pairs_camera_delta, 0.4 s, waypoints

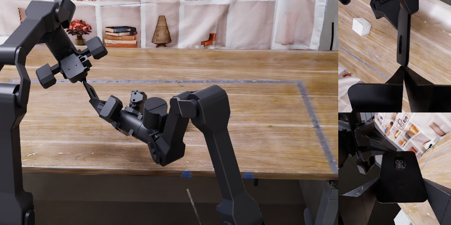R -189 -18 1230, -84 -43 32, 22 28 94, 60. L -232 -90 1247, 27 57 78, -86 50 -7, 0. Camera 855, 0 -82 -57

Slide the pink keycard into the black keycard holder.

R: position x=+4 y=+0 z=+1 rotation rx=-0.3 ry=+1.9 rz=-0.6 grip=-21 | L: position x=-8 y=-10 z=-3 rotation rx=+0.0 ry=+0.5 rz=-0.2 grip=+35
